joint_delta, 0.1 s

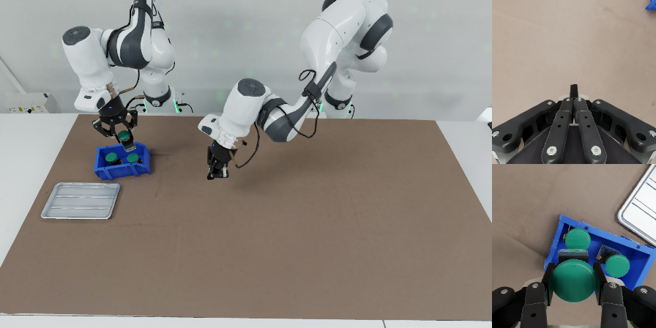R joints -23 -32 19 -150 15 125 -44, 399 -424 173, 9 4 -100, 53 -85 1, 40. L joints -27 29 -27 -94 6 142 22, 531 -125 134, 13 -35 -93, -93 -37 1, 0. Camera 1034 -24 881, -60 1 -80, 0 100 1

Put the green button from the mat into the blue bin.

R464440493459525499618460 L500500500500500499500501
